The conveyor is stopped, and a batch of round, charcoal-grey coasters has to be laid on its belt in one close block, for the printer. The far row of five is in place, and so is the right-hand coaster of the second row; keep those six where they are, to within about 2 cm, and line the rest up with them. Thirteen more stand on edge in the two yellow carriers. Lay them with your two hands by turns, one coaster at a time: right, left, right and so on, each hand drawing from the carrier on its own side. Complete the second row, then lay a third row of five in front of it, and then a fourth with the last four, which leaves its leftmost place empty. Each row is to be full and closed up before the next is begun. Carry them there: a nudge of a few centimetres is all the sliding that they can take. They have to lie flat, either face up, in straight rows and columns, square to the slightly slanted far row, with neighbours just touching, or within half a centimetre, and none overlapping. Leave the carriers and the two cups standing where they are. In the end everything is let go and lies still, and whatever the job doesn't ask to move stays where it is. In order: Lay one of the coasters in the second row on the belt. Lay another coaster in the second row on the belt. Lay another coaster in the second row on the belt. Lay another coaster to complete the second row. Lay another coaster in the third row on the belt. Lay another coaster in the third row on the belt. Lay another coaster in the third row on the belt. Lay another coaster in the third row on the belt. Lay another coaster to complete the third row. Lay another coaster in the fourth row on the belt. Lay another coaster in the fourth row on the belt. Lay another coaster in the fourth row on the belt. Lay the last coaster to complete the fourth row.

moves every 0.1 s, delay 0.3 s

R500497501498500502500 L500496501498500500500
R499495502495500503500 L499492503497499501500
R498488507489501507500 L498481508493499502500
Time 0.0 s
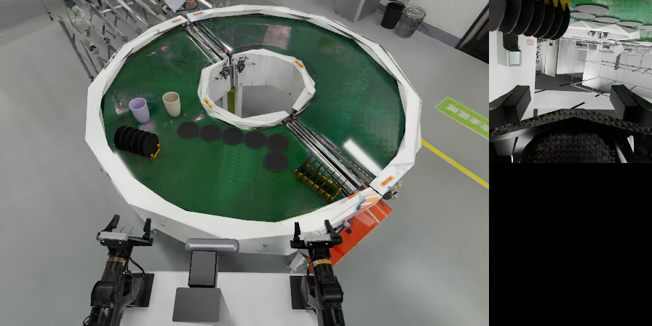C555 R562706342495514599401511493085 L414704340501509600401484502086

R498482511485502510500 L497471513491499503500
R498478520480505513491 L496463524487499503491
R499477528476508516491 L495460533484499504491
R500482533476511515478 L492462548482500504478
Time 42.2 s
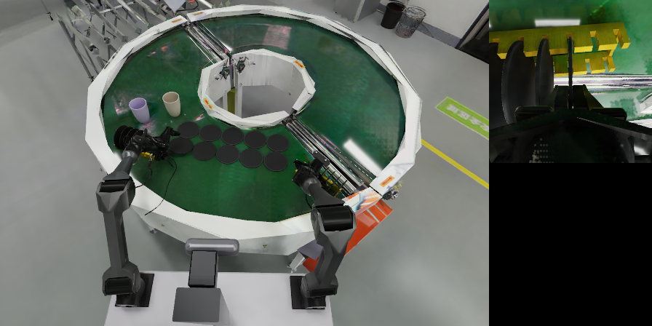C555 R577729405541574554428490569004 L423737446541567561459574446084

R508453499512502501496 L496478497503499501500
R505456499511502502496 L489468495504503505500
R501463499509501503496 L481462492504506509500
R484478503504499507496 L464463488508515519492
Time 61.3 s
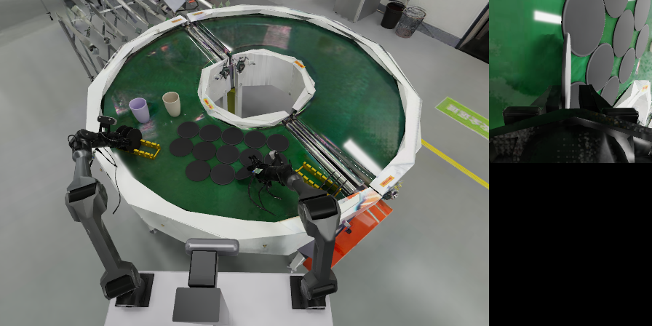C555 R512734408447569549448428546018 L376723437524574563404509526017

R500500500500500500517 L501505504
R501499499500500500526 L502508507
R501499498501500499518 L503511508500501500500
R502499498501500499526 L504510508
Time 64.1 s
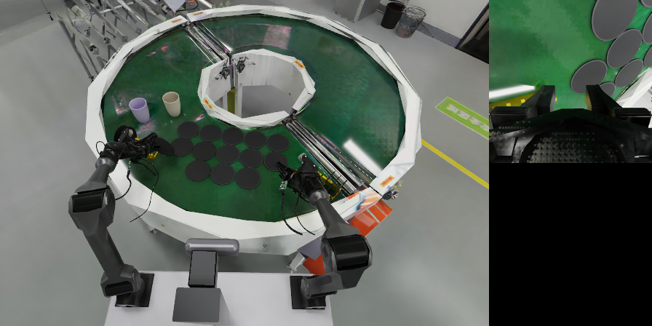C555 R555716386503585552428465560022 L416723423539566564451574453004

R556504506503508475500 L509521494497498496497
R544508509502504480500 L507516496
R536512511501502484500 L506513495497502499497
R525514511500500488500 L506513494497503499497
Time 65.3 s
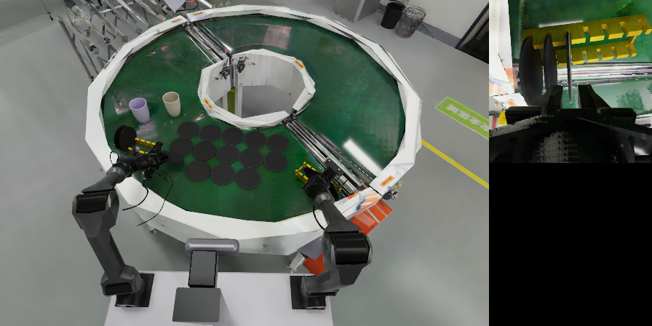C555 R583719388541574553432486572015 L420732420538567564464574444004

R504506504498496495500
R503504503499497496500
R502502502
hold
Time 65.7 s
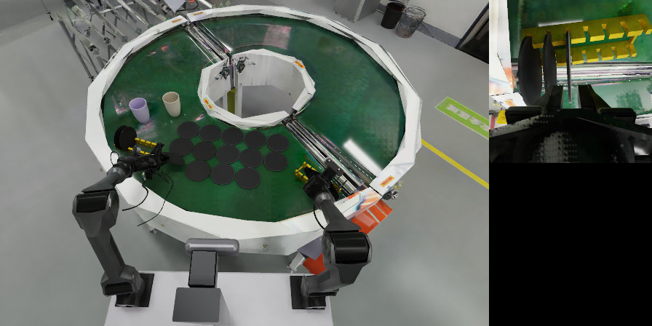C555 R583720389542574553430489571015 L421732420539567563463574444004

hold
hold
hold
R501501501501499500500 L503503501
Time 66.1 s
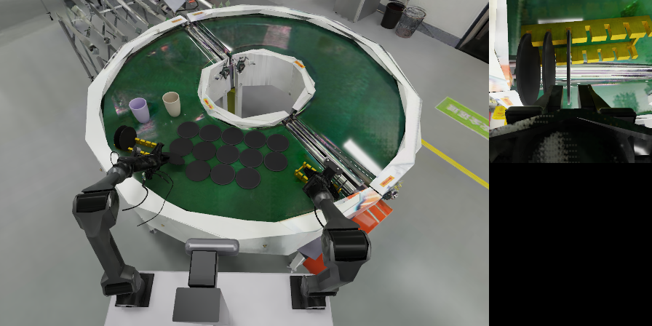C555 R584720390542573554429490570015 L421732420539567563463574444004

R502502503502499500500 L506506502
R502503504503498500500 L506506503
R503504505503498500500 L503505502
R503505505 L500503502
R503505505 L498501502
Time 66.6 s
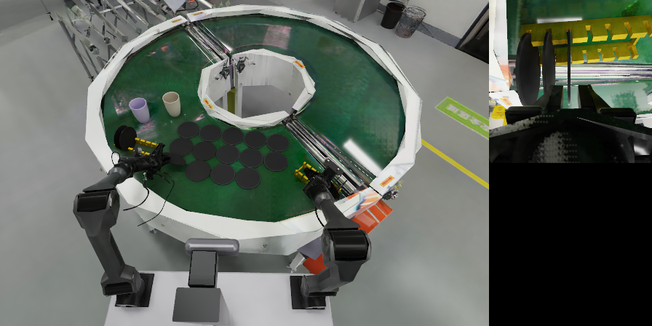C555 R584721390541572555428489569015 L423733420540567562463574444004

R502504504 L498501501
R502503503 L498501501
R502501501 L498503501
L498505501
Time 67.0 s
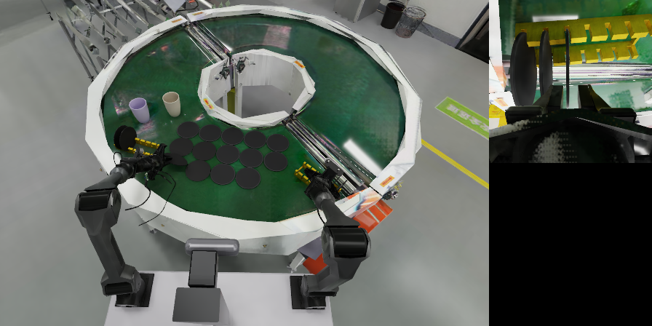C555 R585723392541572557427488567015 L423734420540567562463574444004

L499505501
L499503500
L499501500500499500516
L499501500500499500516
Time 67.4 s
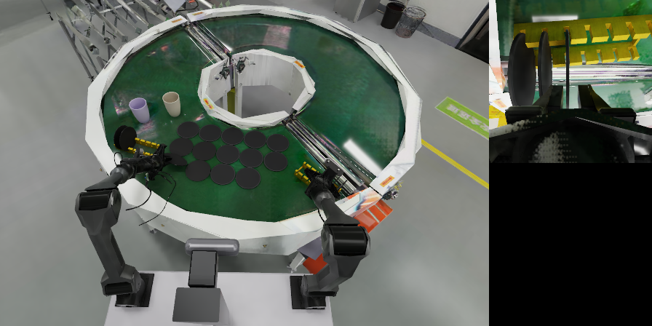C555 R585723392540571557427488567015 L423735420540567563463574444004

L499501500500500500511
hold
hold
hold
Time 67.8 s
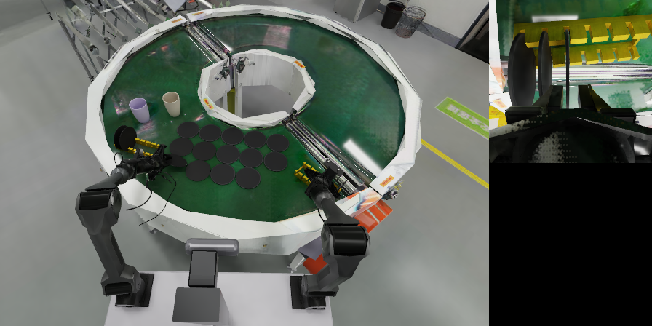C555 R585723392540571557427488567015 L423735421539567563464574444019

hold
R501502502 L500500500499500500518
R502504503499501500500 L500500499500500500518
R504508506498501500500 L499500499500499500525
R506510508497502500500 L499499498500499501518
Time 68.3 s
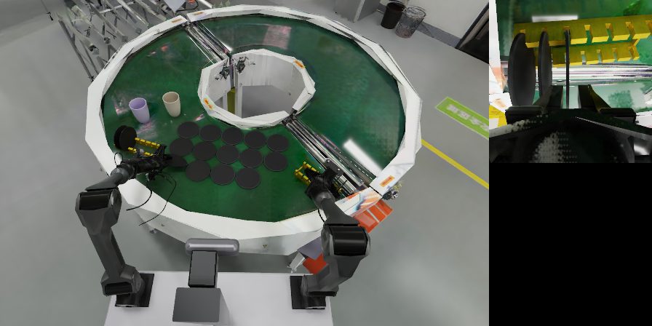C555 R586724392541572557427488568015 L423735420539567563464574444032

R506509509 L498498498500499501525
R506508508 L498497498501498501518
R503505506 L497496497501498501523
R501501504 L497495497502498501515
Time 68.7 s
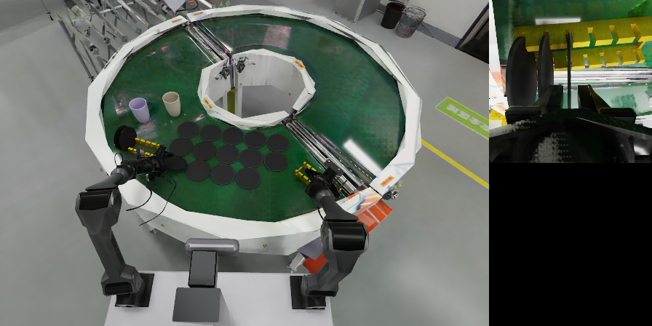C555 R587727394541573554429489569015 L422736420539568563463574443062

R500498504500500500484 L497493497503498501507
R500497504500500499484 L495493496503497502500
R500498503 L495493495503497502500
R500498503 L495492495503497502500
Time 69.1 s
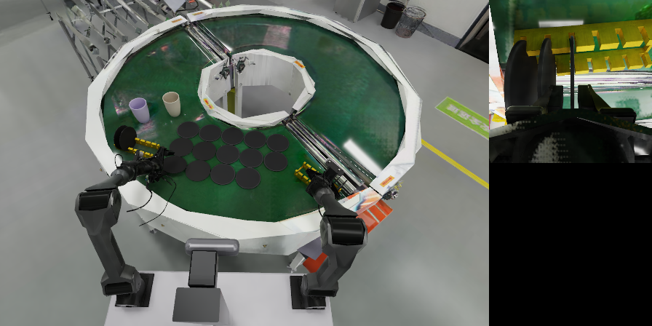C555 R588728395542574553429489570004 L422737418537568563464573443084

R502489502503500500500 L494492494503497502500
R503480502505501500496 L494491494503497503500
R505466501509501499496 L495486496502498502500
R507454499513502499496 L497480498
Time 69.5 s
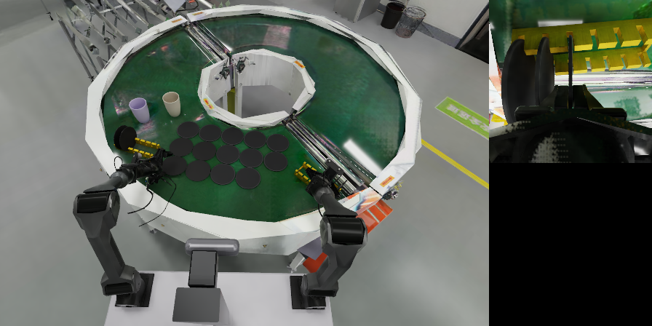C555 R588728395542574553429489570004 L420736416534568565464574443084

R506455498512502500496 L492468506504503504500
R504462497510502501496 L485458514507508508500
R498478495505502505496 L464452527514519520492
R492489493501501508496 L443452534519527530492
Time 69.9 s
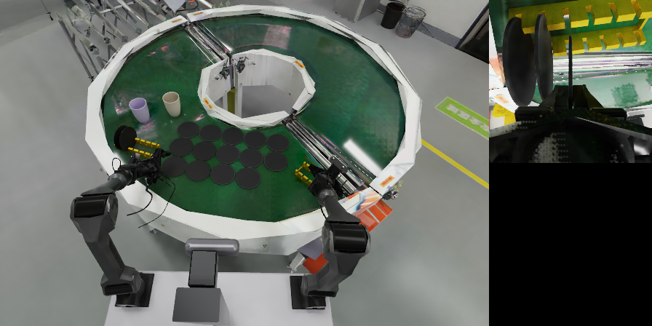C555 R590717395543568560430482569004 L419732415532567567463574443084

R482497492498500513496 L420465534522533541478
R474500492497498517496 L407479530522536548482
R463502496496495521496 L405492520520536548475
R454502500497492525496 L407497513518533547482
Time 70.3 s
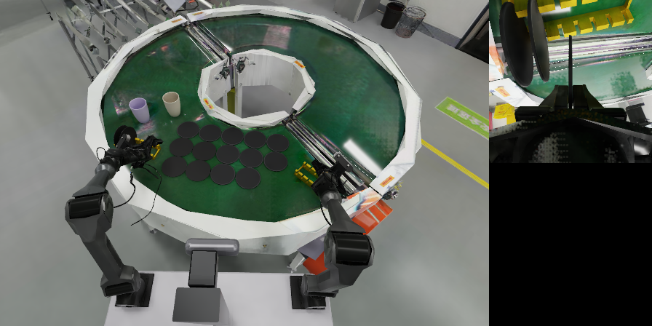C555 R588713393539570560434475571004 L405717426533563570431567472068

R445502506498490527496 L425500508514526538474
R440502510500488529496 L441501506512520530481
R439502516502488529496 L466499507508512519483
R439505521503488529496 L484496509506506511490
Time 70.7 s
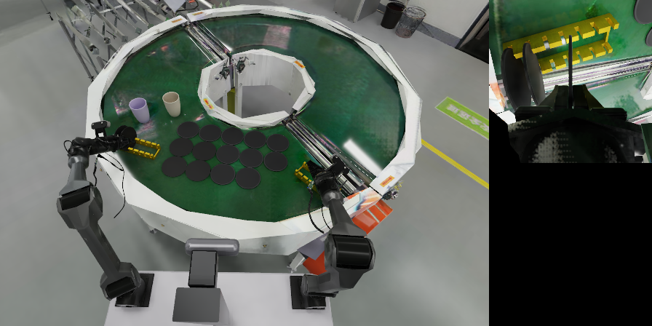C555 R573716391513583555439463570004 L372719430529567568404523518030

R446505525504491527496 L493492509505502505495
R451504526505493526496 L497489509505499502500
R460505525505496523496 L497486508505498501500
R466507524506498520496 L498485507505498501500
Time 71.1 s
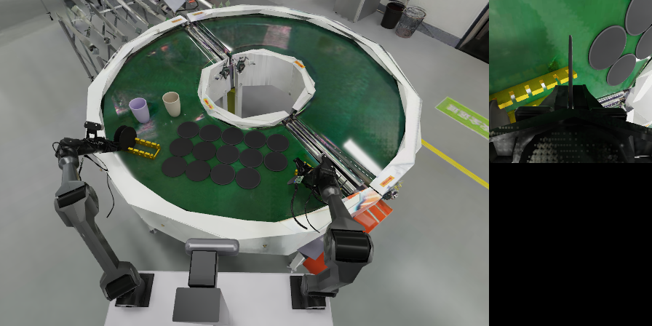C555 R557719394484584552443449564004 L367723431528569567405511528017

R473511520505500515496 L498483507505498501500
R478513518505502512496 L498483507505498501500
R486514513505504508496 L498483507505498501500
R490514508504504506496 L498484506505498501500
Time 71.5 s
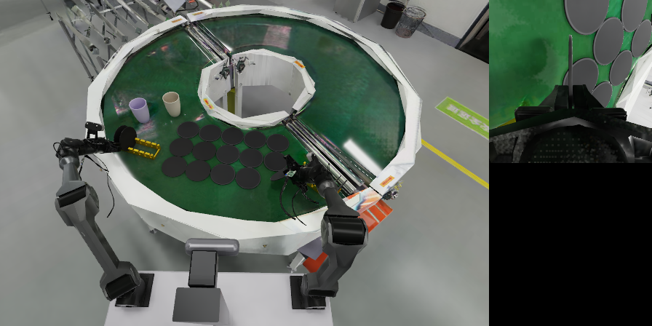C555 R545724400463577552451437560004 L366724431528569567405511529017

R494510505503504504496 L498486505504498501500
R495506503502503503496 L498487505504498501500
R496501502501503503496 L499489504503498501500
R497498501501503503496 L499491502
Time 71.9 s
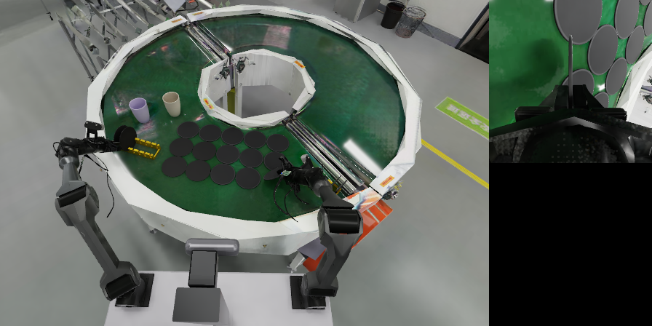C555 R542730403460574554455433558004 L366723432528568567405511529017

R497497501501503503496 L499495501
R497496501501503503496
R497496501501503503496
R497496500501503504496
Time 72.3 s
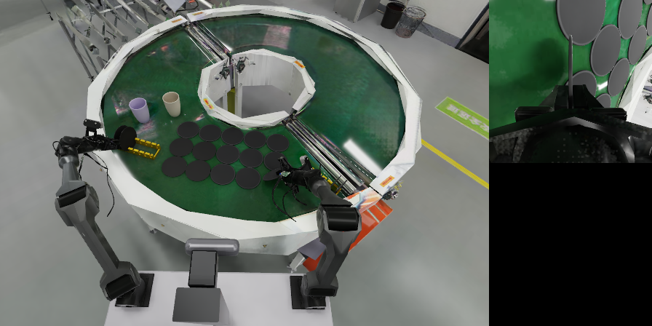C555 R542731403460574555454433558004 L366720433526567570404509528017

R498496500501502503496
R499496500
R499496501
R499496500
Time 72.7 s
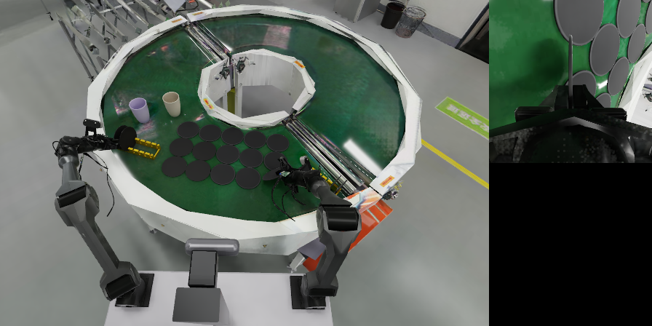C555 R541732403460573555457432559004 L366720433526567570404508528017

R500497500
hold
hold
hold
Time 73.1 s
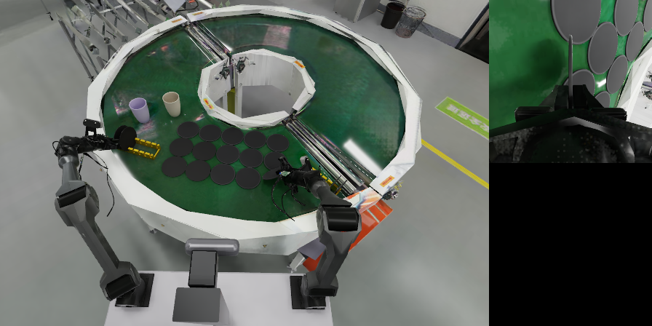C555 R541731404460572556458431559004 L366720433526567570404508528017

hold
R495504499 L502501502
R491507499 L503503504500499499500
R491508499 L504505507
R494507500 L505508509499499499500
R498507500 L506511510
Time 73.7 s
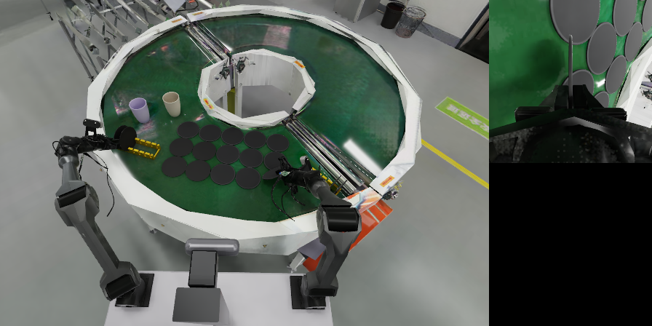C555 R540731404460572557458431558004 L366720433526567570404509527017

R500507500 L505513510
R500506500 L504513508
R500506500 L502511506
R500508500 L501508503
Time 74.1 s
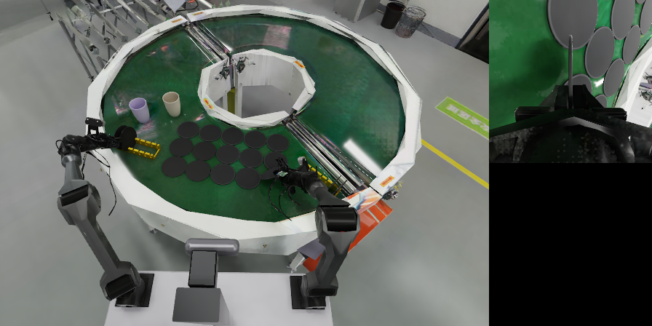C555 R539731404460571557458430558004 L368721436526566570404510526017

R499510500 L500506502
R499507500 L499505501
R499504499 L499505500
R500502499500500500515 L499505500
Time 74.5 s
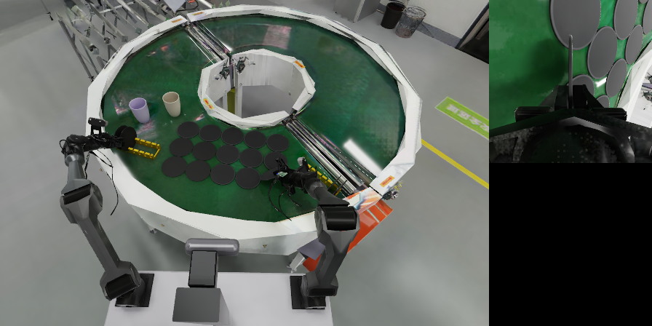C555 R539733404460572557458431559004 L368723437526566570404511526017

R500502499499500500515 L500506500
R499502499499500500510 L500505500
L500503500
hold
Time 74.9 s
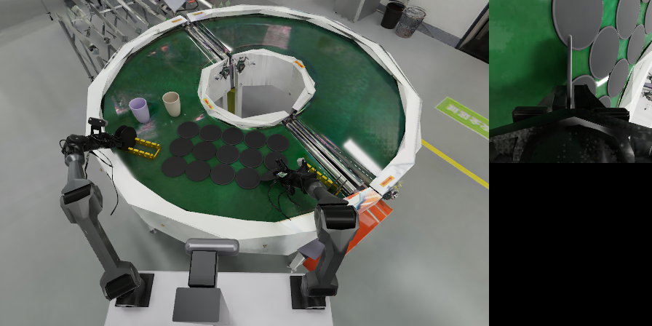C555 R539734404461572557458431559017 L368723437526566570404510526017

hold
R500501499500500500517 L501502502
R501501499500500500517 L502504504
R501501499500500499526 L503507508501501501500
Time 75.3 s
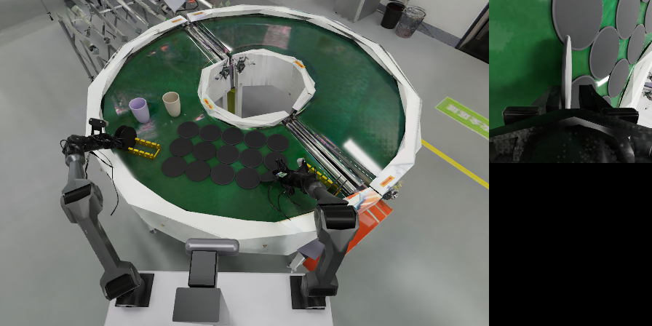C555 R539734404460572557459431559018 L368724437526567570404510526017

R502501498501500499518 L504509510
R502501497501501499526 L503509510
R503501497501501499518 L503507509501501500500
R503499497501501499522 L501503506
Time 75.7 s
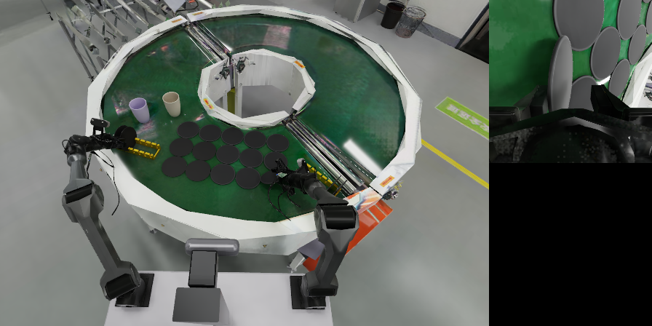C555 R539735403461573557458431559056 L369727440526567570404510527017

R503497497502501499515 L500499503
R504496496502502499507 L500497501501501500484
R504495495503502499500 L501496500501501500484
R504495495503502499500 L501497500
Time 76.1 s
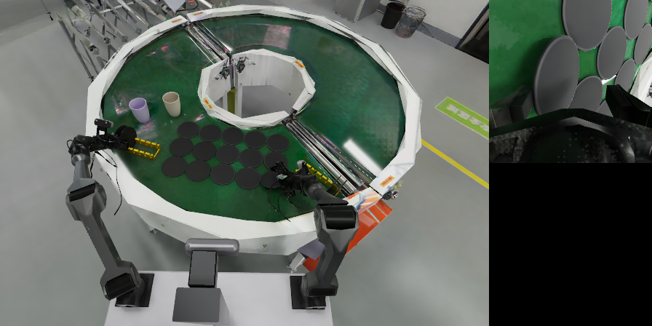C555 R540736402462574556457432560082 L370729442526567570404509527017

R504494495503502499500 L501497500
R505493495503502499500 L501488500502501501500
R505492493503502499500 L501479500503500501497
R504486494 L502465500505501503497
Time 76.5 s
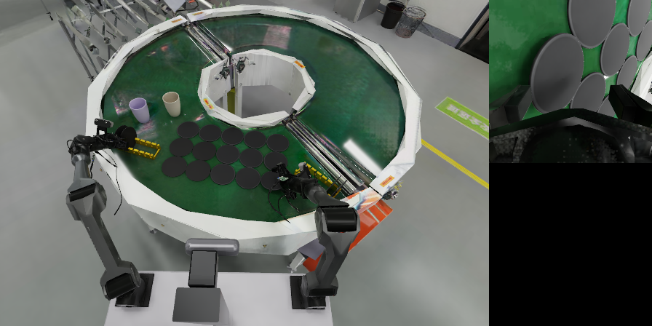C555 R541736400465573559458432560083 L369729442526567570404509527004

R503481495 L502451499508501504497
R504471493500500499500 L506450499508500503497
R507465490499499498500 L510456499507500501497
R513464484498498493492 L526472499502499496497
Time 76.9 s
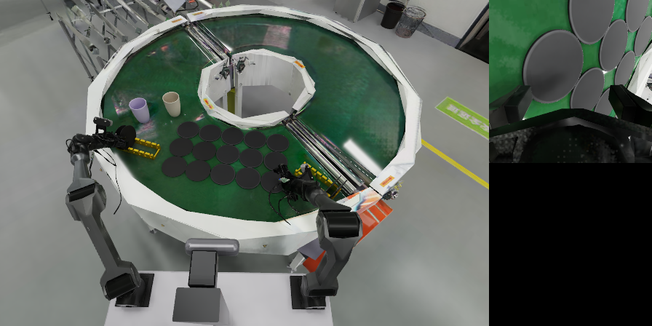C555 R542733398467572561458431559083 L369723442525565572404506528004

R518468479498497489492 L540486500498498490497
R528478476497499483478 L561494498494497484497
R537485476497501478482 L574496497492495480497
R548490480498504473475 L586496490489494477497
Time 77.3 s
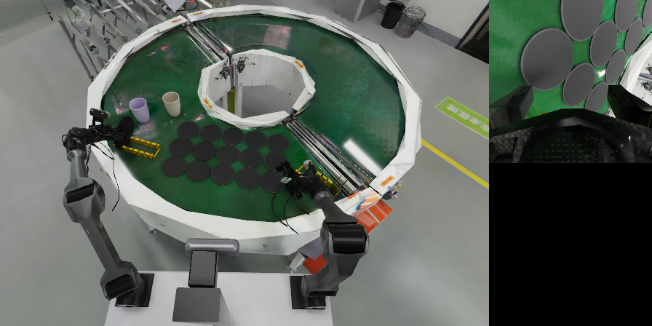C555 R545722392469575558452435559076 L376713442526562574404506529004

R555492482499506471482 L593496484487493476497
R561494486500508469474 L597499473484492475497
R563495490501509469482 L599502465482491475497
R560496497502509470483 L595506455479490476497
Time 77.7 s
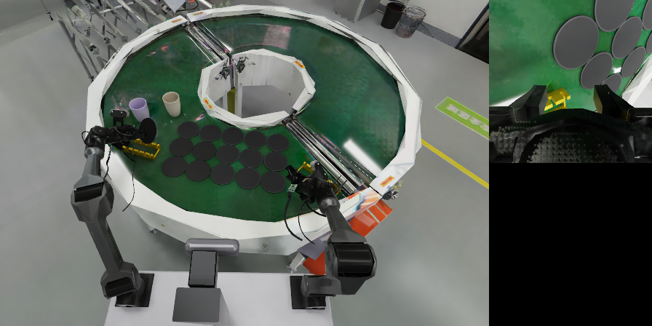C555 R557717383490584554437453561042 L404712439538564567408531523004

R555497501502507471490 L590509449478490477497
R547499506503505475495 L580512443477489480497
R541502510502503478500 L572515440477490482497
R532507513501501483500 L559517439477490486497
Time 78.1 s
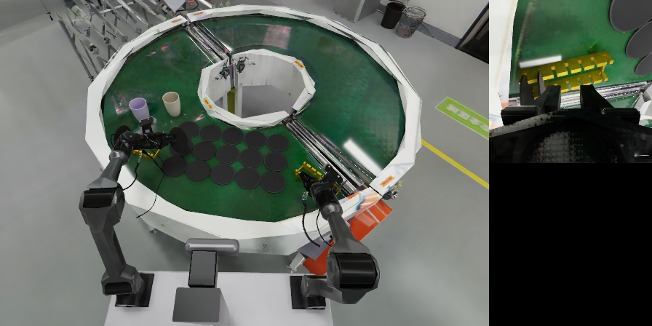C555 R575716379523582552432475569015 L438713426549566557418557505004

R525510515501499487500 L550519440478491488497
R517511514501497492500 L539521446480491491497
R511510514501497495500 L531522451482492493497
R507508511500496497500 L523527459485493495497
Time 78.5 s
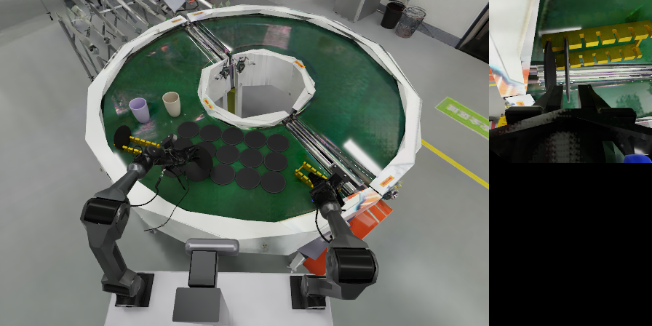C555 R586717381540576552432487572015 L461715406556568547430569482004

R505506509500497497500 L518532465487495496497
R503504508500497497500 L512535475490496498497
R502502507500497497500 L509536482493498500497
R502501507501496497500 L505533489495499501497
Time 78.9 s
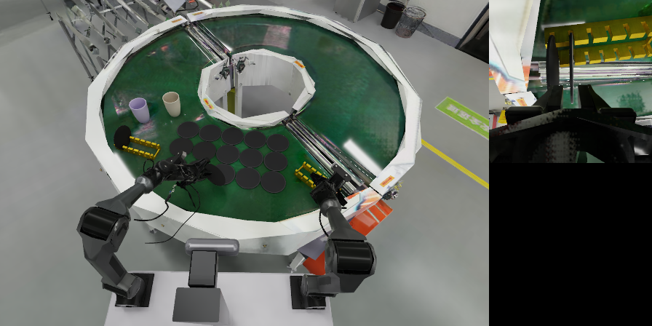C555 R589719383541575552431488572015 L471719391559570541438571467004

R502501507501496497500 L503532492496501502497
R502501506501497497500 L501529493496501503497
R502502504500498498500 L500526493496502503497
R501501502 L500523493495502503497
